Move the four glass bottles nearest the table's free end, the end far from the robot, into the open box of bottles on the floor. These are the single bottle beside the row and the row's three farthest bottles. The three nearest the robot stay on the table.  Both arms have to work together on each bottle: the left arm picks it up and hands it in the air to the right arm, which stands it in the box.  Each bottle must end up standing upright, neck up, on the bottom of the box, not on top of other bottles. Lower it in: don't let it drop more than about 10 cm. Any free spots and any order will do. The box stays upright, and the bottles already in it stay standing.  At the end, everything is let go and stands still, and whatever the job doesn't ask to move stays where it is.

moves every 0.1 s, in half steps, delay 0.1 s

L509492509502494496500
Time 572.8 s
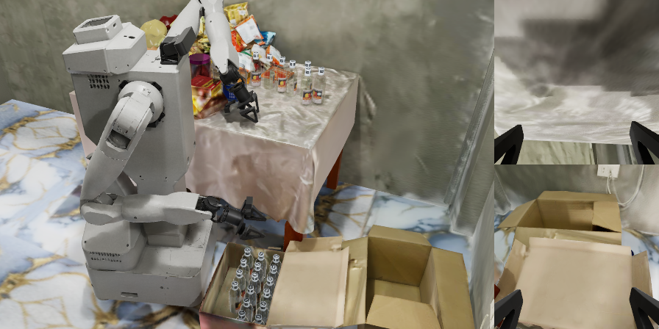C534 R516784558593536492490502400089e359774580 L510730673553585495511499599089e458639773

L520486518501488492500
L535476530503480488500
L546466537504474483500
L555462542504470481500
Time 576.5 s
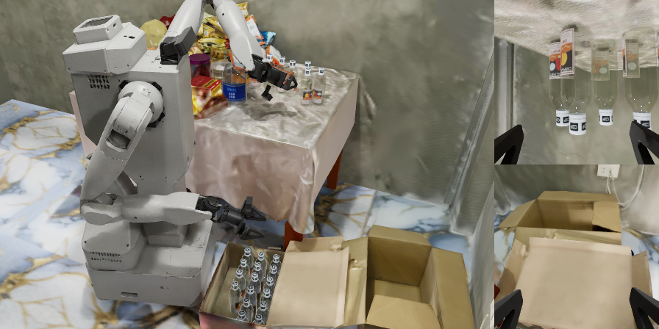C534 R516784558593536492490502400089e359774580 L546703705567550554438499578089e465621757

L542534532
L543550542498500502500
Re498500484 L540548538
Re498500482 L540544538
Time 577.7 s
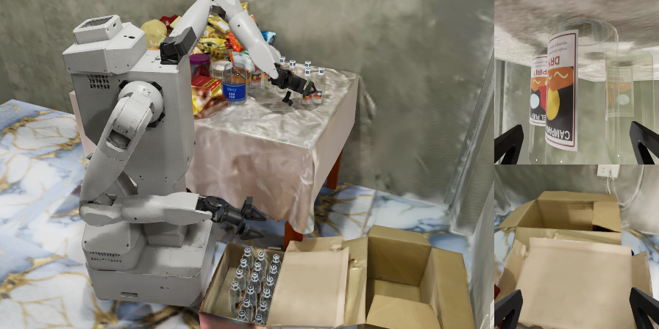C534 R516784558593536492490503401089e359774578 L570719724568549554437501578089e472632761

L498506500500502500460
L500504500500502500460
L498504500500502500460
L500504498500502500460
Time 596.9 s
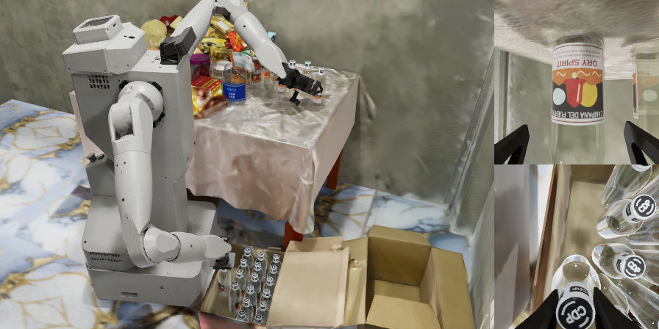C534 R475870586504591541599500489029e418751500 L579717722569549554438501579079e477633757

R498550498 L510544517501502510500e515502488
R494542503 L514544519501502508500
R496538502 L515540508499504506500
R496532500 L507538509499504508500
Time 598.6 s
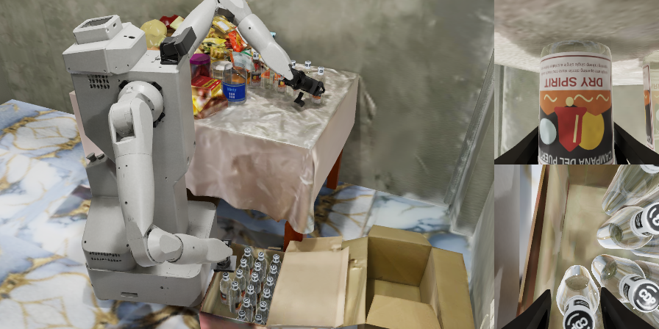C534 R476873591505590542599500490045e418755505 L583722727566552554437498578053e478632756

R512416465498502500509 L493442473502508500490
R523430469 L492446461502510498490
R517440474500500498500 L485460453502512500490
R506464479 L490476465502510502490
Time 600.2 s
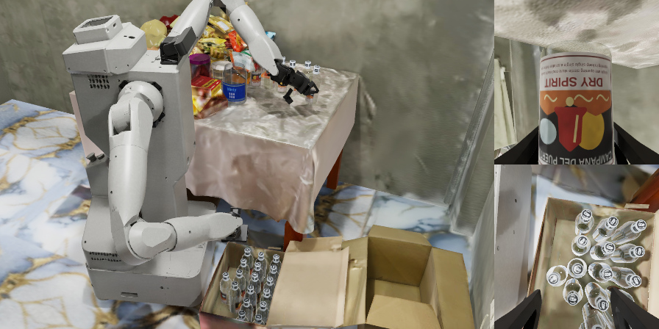C534 R489823586508585552599497490057e416734486 L573710702577551539462488592053e475621751

R518462476 L493496456504518502490
R514452480500502502500 L489498455504518502490
R517438486502502500500e493476487 L488500443506522503490
R518462478e493484491 L493498454506516501490
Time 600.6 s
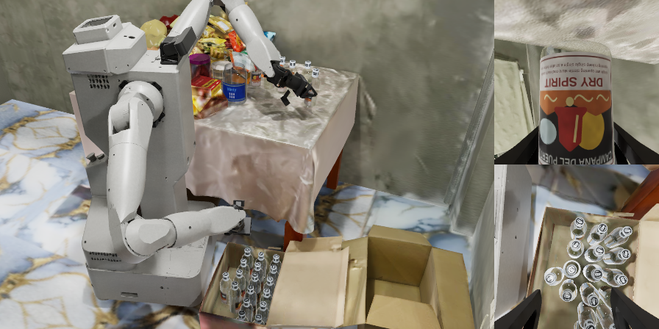C534 R494809585509583555599496489057e416729483 L571710694580552531473484595053e476619748

R512468481500500500500 L491498457506516501490
R500464484 L489502453506518503490
R514444480502502502500 L484504443506522503490
R522458480 L491500457504518502490
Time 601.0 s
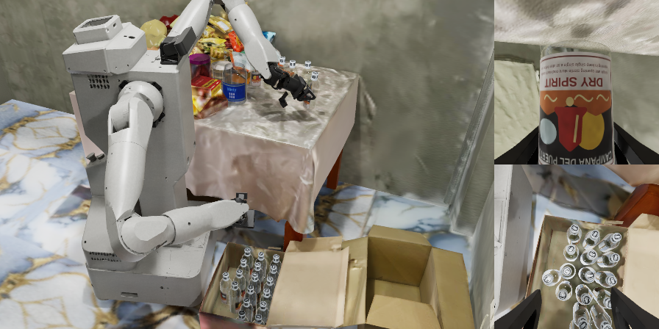C534 R496798584509582557599496490057e416725481 L569710686582551525483481597053e477617745

R520462478498502498500 L490500459504516504490
R514456482500500500500 L487502457506516503490
R518442484502500500500 L484500443506522503490
R520460480 L489500453504518502490
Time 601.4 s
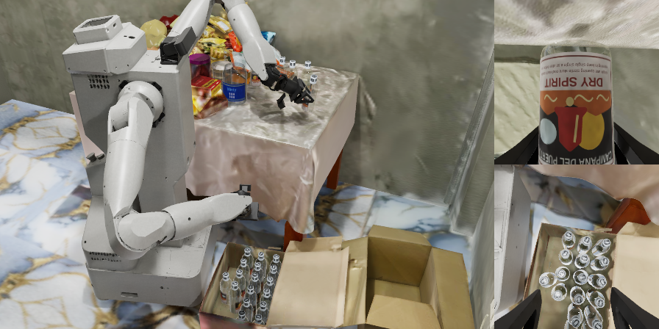C534 R500787583510580559599495490057e416721479 L567710678583552518493478597053e478615742

R520462480498502500500 L490502461506514501490
R514454484500502502500 L488502459506516501490
R520442484502502500500 L484504445508522503490
R522458480 L487504457504516504490
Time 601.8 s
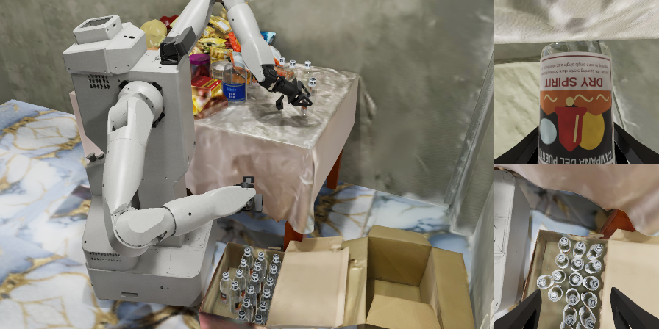C534 R504776582512578562599494490057e417718478 L565710671585552511503475597053e479613739

R518462480500502500500e498492496 L488504463506514503490
R516456484e498492496 L485506457506516503490
R519448486502502502500 L482508446507522505490
R511470489 L485506457504516504490
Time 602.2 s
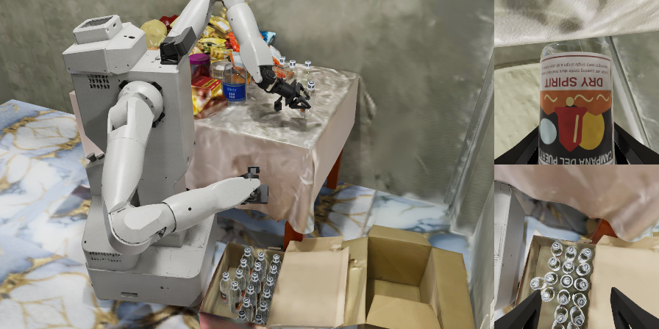C534 R508765581512576563599493490057e418715477 L563709663585553505512472595053e479612736

R518462484500502500500 L486506463506514503490
R520450482502502500500 L486508461506516503490
R526436481 L482506448506520503490
R520460482500504498500 L486506459504516504490
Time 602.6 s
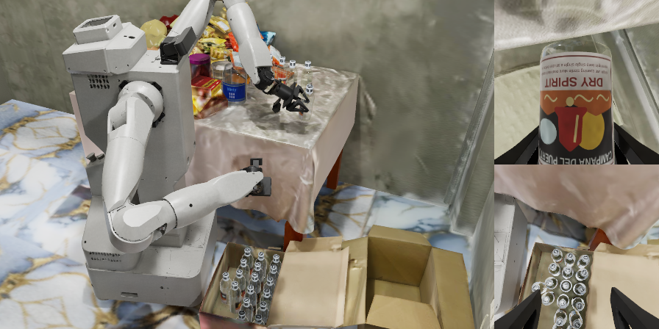C534 R511755580512575566599493490057e419713477 L561709657584554500520469593053e480610733

R519462486 L486508463506514503490
R518454484502502502500 L484508459506516503490
R526438483504502500500 L480506448506520503490
R526456483 L484508459506516503490
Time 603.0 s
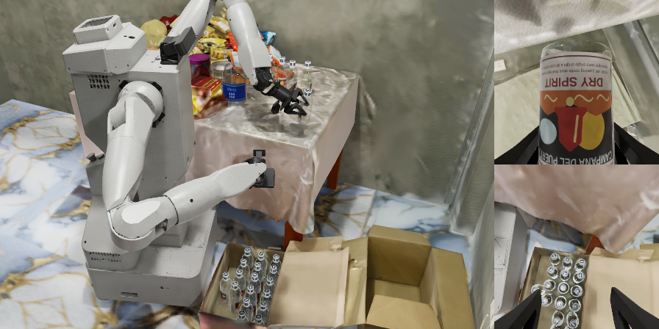C534 R514744579513573568599492489057e421711476 L559709650583555493529467590053e481609730

R522462484e510502503 L486508465506514503490
R519454486500502504500e513504505 L486510461507516505490
R529442485504504500500 L482508448507520505490
R521466490 L488506461504514502490
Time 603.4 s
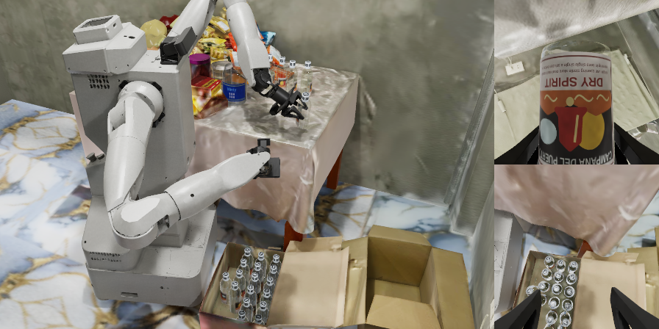C534 R519731577516571569599490488057e424709476 L556709641581557486540464584053e482607725

R519464488502502502500 L486506465506514501490
R523450488502502502500 L486510461506516503490
R533434486504502500500 L483508452507520505490
R525454489 L488506463504514504490
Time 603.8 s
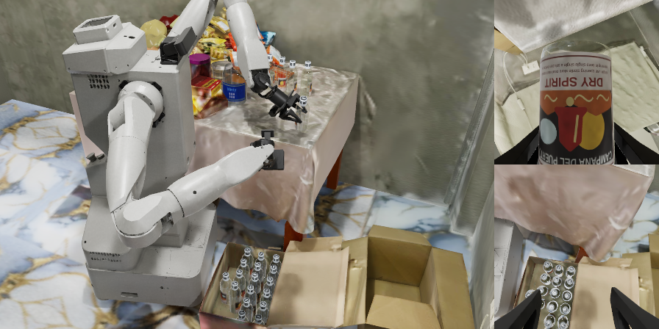C534 R521722576515569571599490489057e426709477 L554710635579558480547462580053e483606722

R525458489502504500500 L486506467506512503490
R525450487504504502500 L486508461506514503490
R529438487 L483506450506518503490
R525454487502502498500 L488506465506514501490
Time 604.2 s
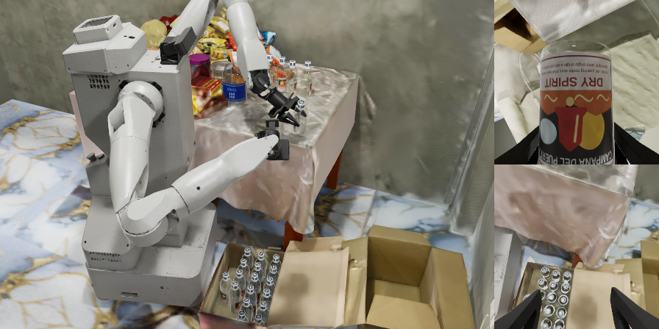C534 R526709575516567573599490488057e432708478 L552709626576560474556461573053e484604717

R523454493504502498500 L486508467506514503490
R526450497 L486510463507516505490
R532438499504502502500 L485506451506518503490
R526454497 L488506467504512502490
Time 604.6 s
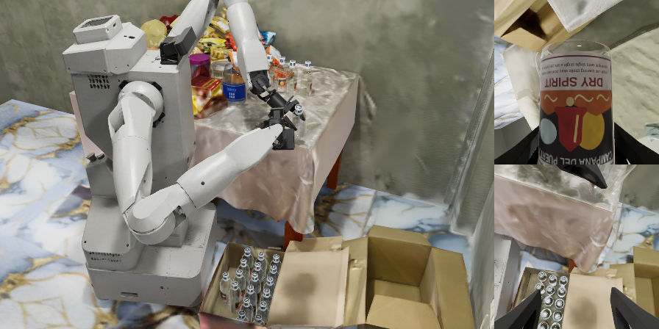C534 R529698576517564575599488488057e437707479 L550709619572562469564459565053e485603713

R525462511504504500500 L487510469504512504490
R527466525504504502500 L487510471507512505490
R527466531 L489506471506512503490
R523468528504500500500 L491504473504510502490
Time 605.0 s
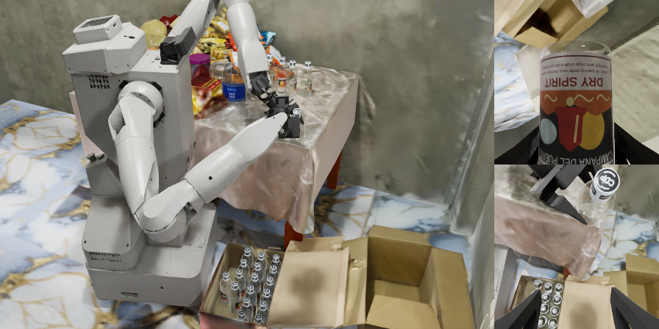C534 R533690580518561577598487487057e445707482 L548710613569564465569458559053e486603710

R517482510 L492506483502506502490
R515494508e512486503 L493508487502504502490
R515498510e512484501 L493510487502506504490
R515492510500504500500 L493508487504506504490
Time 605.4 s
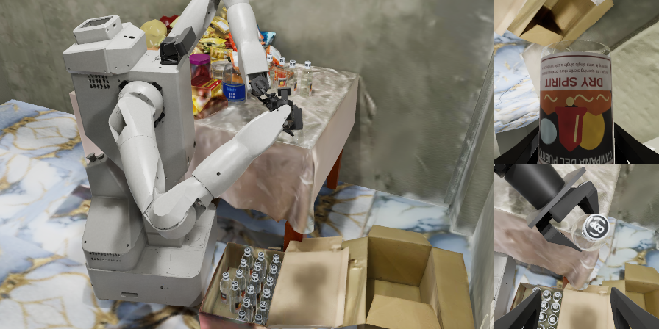C534 R534687584517560578599487488057e450707484 L547710610567564463571457556053e486602707

R515490506 L495506488
R513498507 L495506488502504502490
R513500509 L493506489
R515500506500502502500e506484499 L493506491502504502490
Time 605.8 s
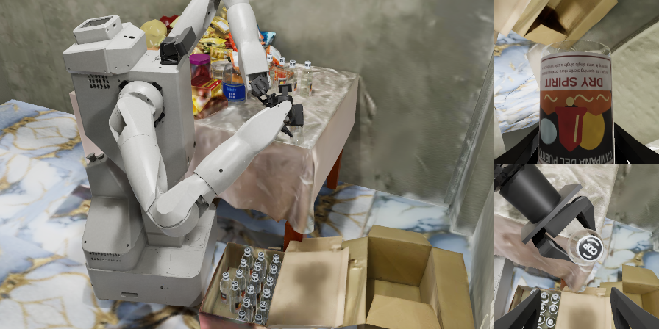C534 R536684587518560578598486488057e452705485 L546710607566565462573457553053e486602706

R515500506e504480496 L495508492502504502490
R510498497 L497506494
R511498491 L496506496
R509504489 L496506498
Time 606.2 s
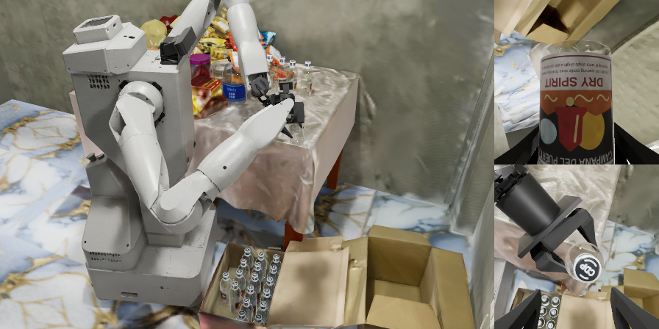C534 R536683589517559579598486489057e454703486 L546710606565565461574457552053e486602705

R509508489 L496508500
R509508491 L496508500
R509508491 L496508500
R509508491 L496508500
R509508489 L496508500
R509508489 L496506500
R505504493 L498504500
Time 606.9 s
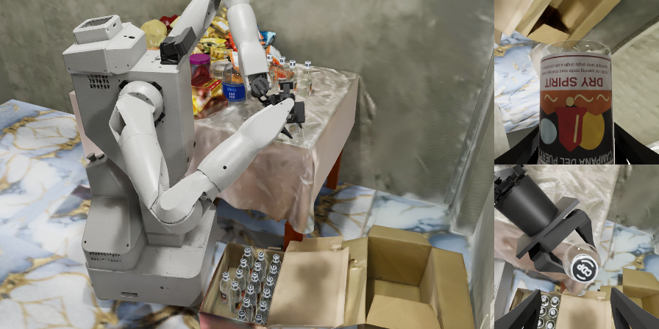C534 R537683589518559579598486488057e454703486 L546710606565565461574457552053e487602705

R505504493
R505506493
R506504495
R505504493
R505506493
R505506493
R505506493
R505506493
R505506493
R504504496
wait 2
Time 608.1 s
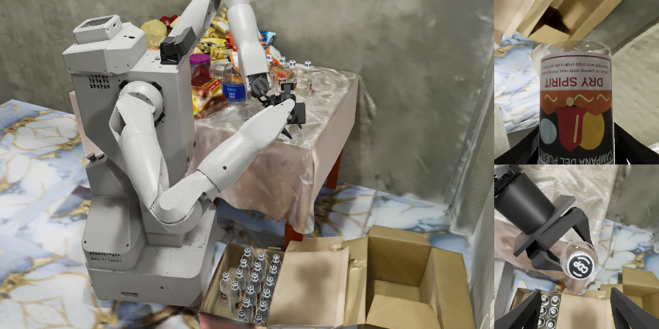C534 R537684588518559578598487487057e454703486 L545711606565566461574457551053e487602705

hold
R505504514
R511508527
R514516541
R514522553
R509524545e520502514
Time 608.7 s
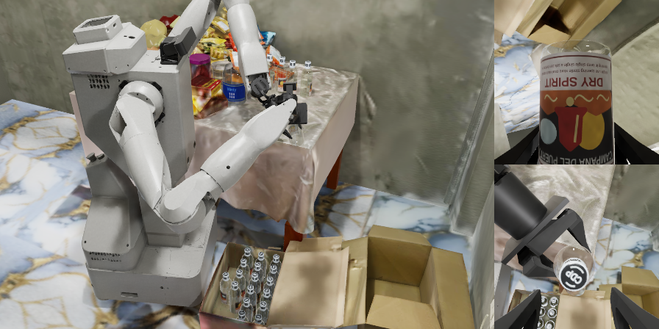C534 R540686592519560578598487486057e456704487 L545711606565566461574457551053e487602705

R506520534e511496505
R500504516
R500488504
R500492502502500498460
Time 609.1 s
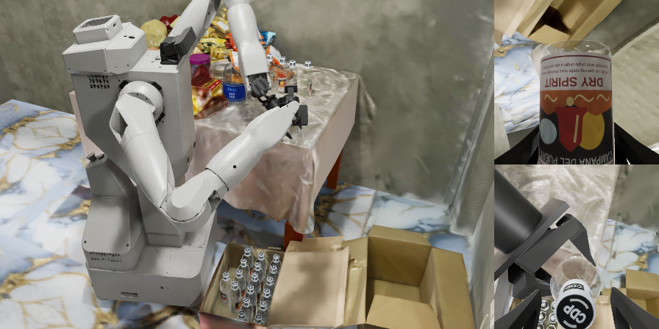C534 R541691598518560578598488487057e459705490 L545711606565566461574457551053e487602705

R500496502502500500460
R498498502502500500460
R500498502500500498472
R500496502500500498472
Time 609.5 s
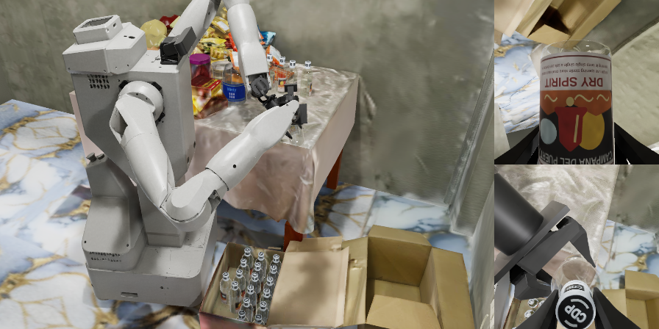C534 R541690598518560578598488486029e459705490 L546710606565566462574457552053e487602705

R502496502502500500472
R500484502 L500512500
R500470502 L500524500
R500474500 L498522502500500500537
R504476498e499472492 L497514508502500500537
R504480496e497470490 L479508526504500502532
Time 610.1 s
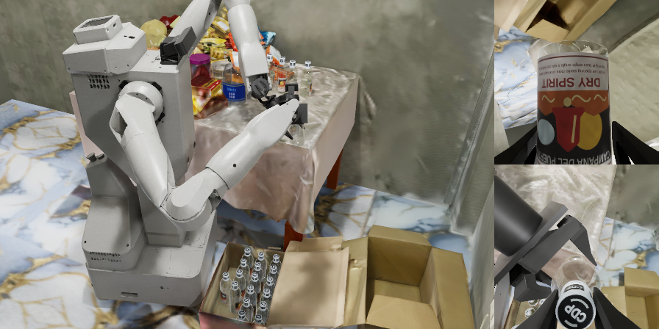C534 R541690598517561578598490486029e460703489 L547710606567563460573456553078e486602706

R507476493501498494490 L462502540502500504511
R510472483501500492490 L460496561502492502500
R512482481 L469484572500486498500
R508488483 L473490563498486500500
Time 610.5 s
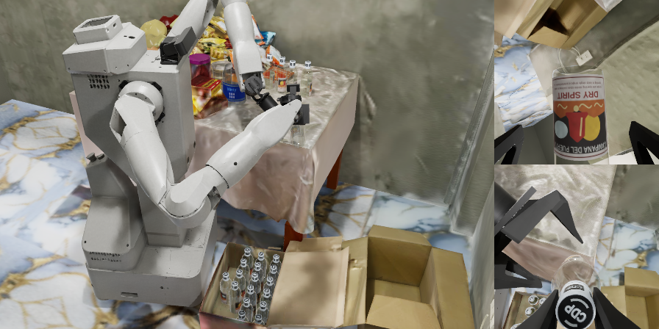C534 R543690596519561577598488486029e458700488 L540709614568563463571455554088e483601710

R496492466502498498490e474478479 L490498559498476498500
R483496452500498498490e458472468 L507504562496464496500
R474506440496500498490 L512512559498462496500
R468514443496500498490 L512514555498466496500
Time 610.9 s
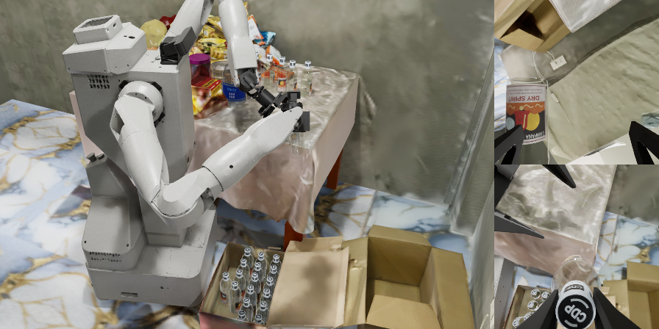C534 R542694589517563576599490486029e454698484 L541705625577558475557454568088e480599715

R475512469 L504518536498478500500
R470530485498498500490 L504518538500478500500
R467542493496498498490 L511516547498470498500
R470532497 L506516538500476500500
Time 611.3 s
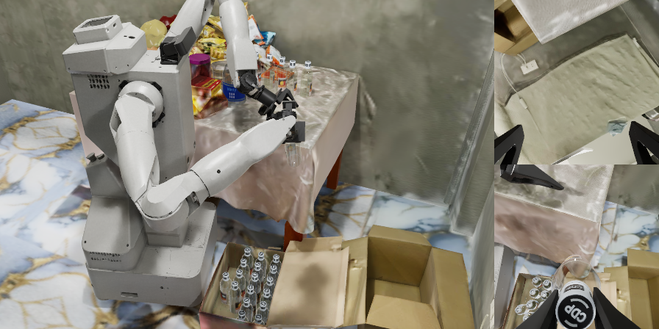C534 R536701582518566573598489486029e444697479 L545705634584553491537454581088e481600714

R471536495498498502490 L506520536500478500500
R473540493498498498490 L511514545498470498500
R477532496 L508516537498476500500
R470538499498498502490 L508516537498476500500
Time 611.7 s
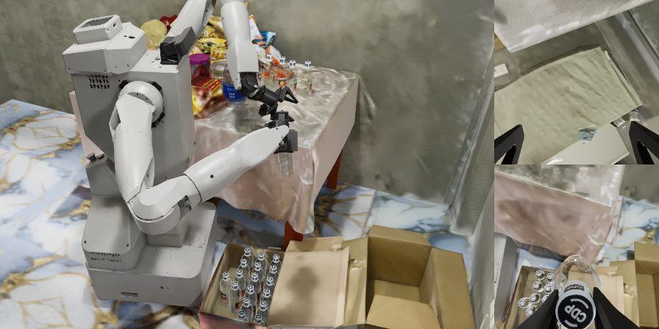C534 R530712580516569571599491487029e438698477 L547705641586550505521456587088e483601713

R470542499496500500490 L511514545498470496500
R476532501 L508516537500476498500
R472538499498496500490 L508518535500478500500
R472542497498498498490 L511514545498470498500
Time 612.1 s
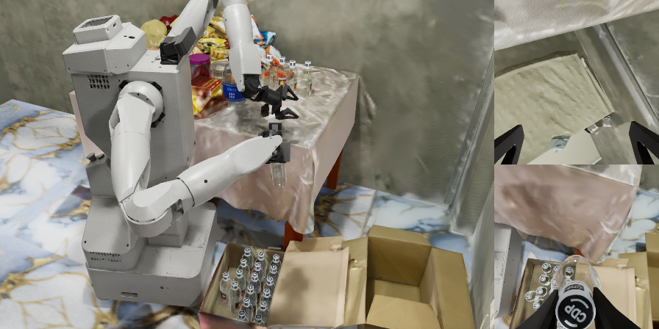C534 R526720579515571569599492487029e433699476 L550705647587547517505457590088e484602712

R478532498 L510514537498476500500
R472538499498498502490 L510516535498478500500
R472542501498498498490 L511512545498470496500
R476534503 L508514539500476498500
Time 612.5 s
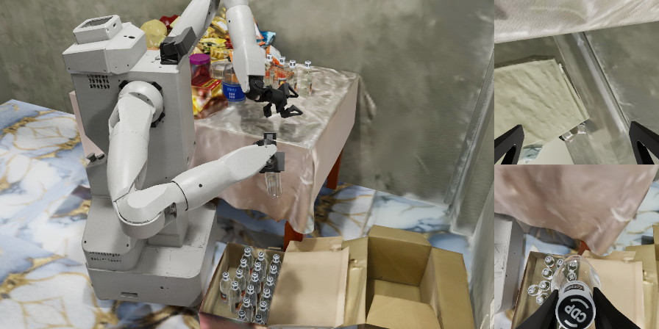C534 R521731578515574566599492487029e428699474 L553704656583544535483461590088e487604711

R470538501498498502490 L508516535500478500500
R472542499496498500490 L511512543498470498500
R478532500 L508516537498476500500
R472538501498498500490 L512516537498476498500
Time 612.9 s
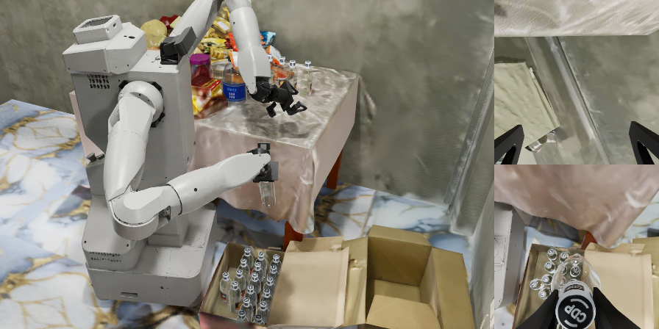C534 R516741577513576564599493487029e424700474 L555704662578542547468463587088e488606710

R472544501498498498490 L511512545498470496500
R476536503e484512500 L508514537498476500500e503494472
R472538503498498502490e484514500 L510514535498476500491e501490468
R468548503498496502490 L510506539500472496491
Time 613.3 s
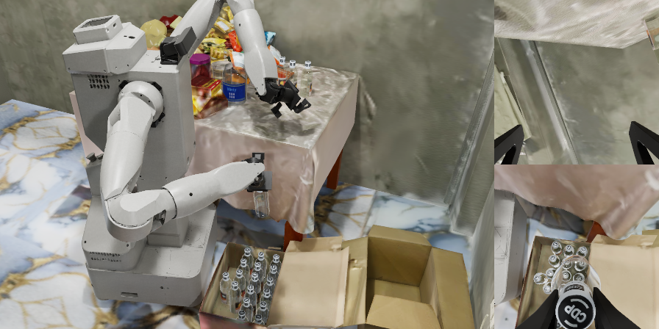C534 R511750576513578561599494487029e420701473 L558706670569541560451466580086e490607708

R472538505 L511502529500478496495
R472538503498498502490 L512508535498476496500e503496476
R474542503 L511514547496470496500e505494467
R478534502498498498490 L508510533500478498500
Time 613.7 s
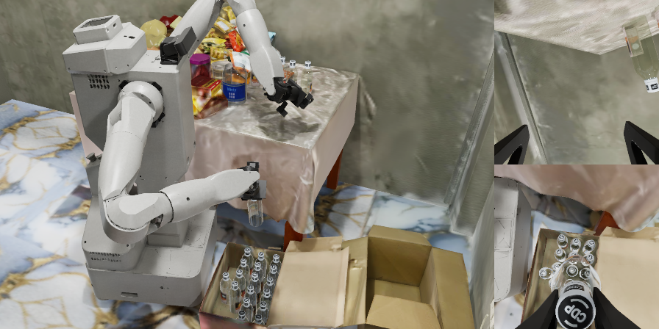C534 R506760575511580559599495488029e418702473 L560705678558540571434471570079e490606704

R472540503 L513504527498480496500
R470546503498498500490 L512506539498472496500
R478534504 L510512535498476498500e505498469
R472538503498498502490 L510514539498474498500e504496461
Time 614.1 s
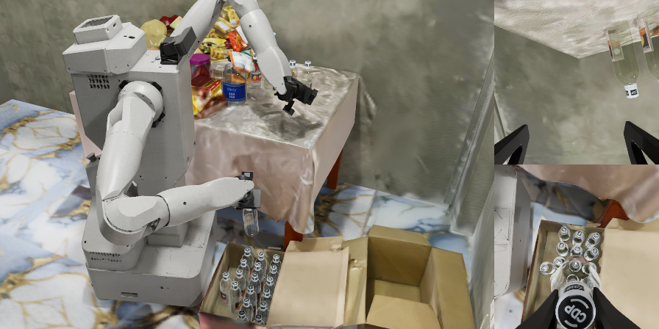C534 R499772573510583556599496488029e415703473 L564705686545540580420477556079e491606700

R472544503498498500490 L510506539500472496500
R478534504 L513504525498480496500
R472538505498498502490 L512508533496476496500e507504475
R472546503498498500490 L509514547496468498500e509504469
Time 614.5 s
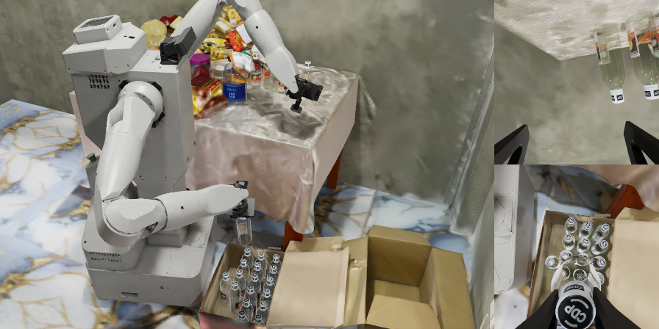C534 R495781573509584553599497488029e413704473 L566704690534539585412481544079e492606696

R482536504498498500490 L510508535500478498500
R476540505498498502490 L515506525498480496500
R472546505498498500490 L508510539496470496500e513512474
R479536508 L512512535498476498500e510508465
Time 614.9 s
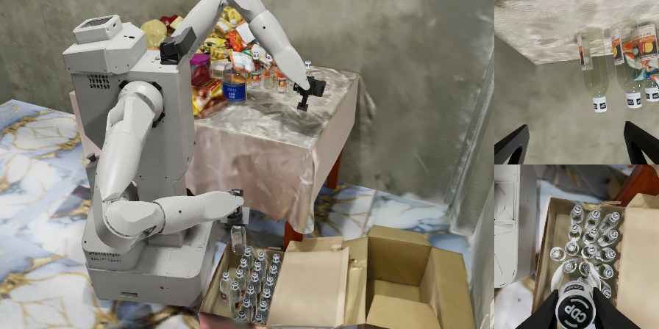C534 R490792570509587549599496488029e411706473 L568704699515542589404486523079e494607693

R475540509500498502490e491524507 L514506535500478498500
R473548509498498502490e491528507 L515508529496474496500
R479542510 L510512533498476496500e513514472
R467550510498498504490 L508514541498476496500e513514466
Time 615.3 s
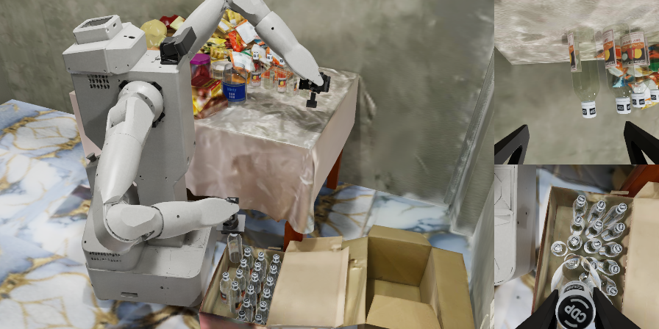C534 R485802569509589546599497488029e409709474 L572704707501543590401491506079e496609689

R463552510 L510508539498472496500
R479536508500498500490 L514508519498480496500
R481540506498500500490 L514510533498476496500e518522478
R477544508498498500490 L509512543496470498500e520526476
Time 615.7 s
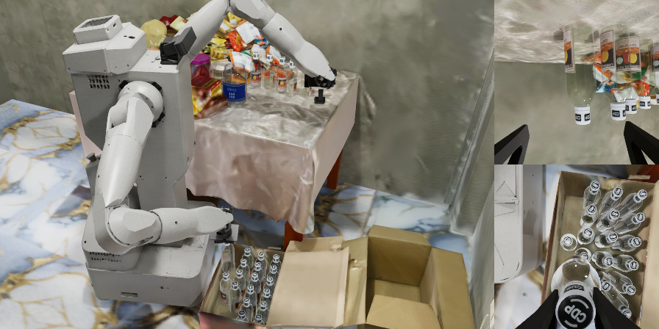C534 R479811568506590544599499488029e408712475 L574703712489545589401495490079e498612687

R481538510 L512508533498478498500
R479532510500498502490 L512510521498482498500
R481528512 L507512525496480498500e518524484
R489524511500498500490 L510512533498482498500e518524480
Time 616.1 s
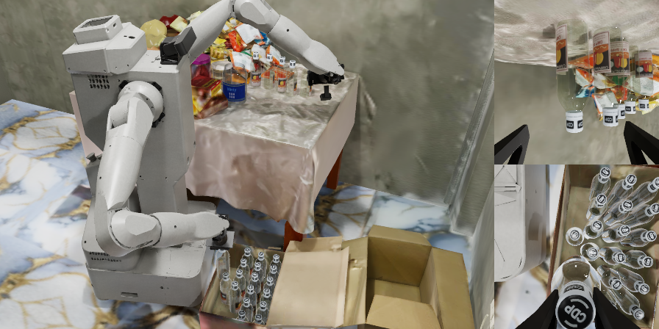C534 R474820567505591541599500489029e408715476 L576703719473549583404499470079e502616685

R491518511 L507508525500486500500
R493512511 L505512508498490500500
R493510513 L503512508498492500500
R495508511502500500490 L501510512498492502500e508514481
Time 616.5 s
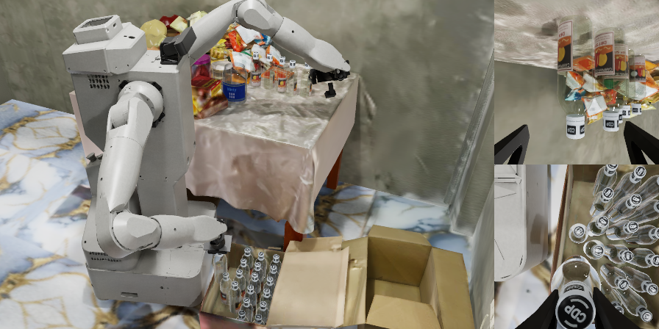C534 R472824567504592540599500489029e408717477 L577704722468549581407500463079e504619683

R495506513 L500508516498492502500e508514477
R495506513 L503508512500496502500
R497506512502498500490 L506510503498498500500
R497504510 L503510506498496502500
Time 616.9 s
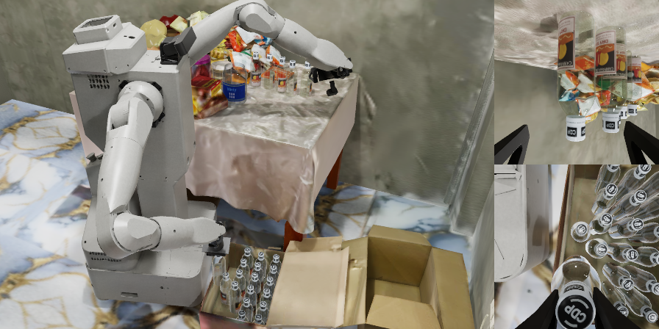C534 R471827566504592539599501488029e408718477 L578703725464550579409501458079e505621681

R501498512 L499510506e505510489
R501494514 L496510504e503506488
R501494514 L498508502
R501494514 L500508498
